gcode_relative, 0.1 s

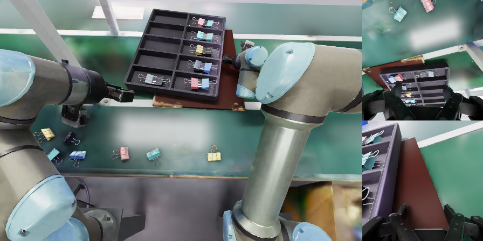R 789 -246 16, 63 2 -77, -22 -95 -21, 73. L 389 202 311, 54 -20 -82, 34 94 0, 80. Camera 79 19 748, 44 0 -90, 2 -100 1

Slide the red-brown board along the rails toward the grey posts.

T1 G91 G1 X0.2 Y3.2 Z0.2 A0.0 B0.0 C0.0 S73.2
T2 G91 G1 X0.0 Y0.0 Z0.0 A0.0 B0.0 C0.0 S80.3
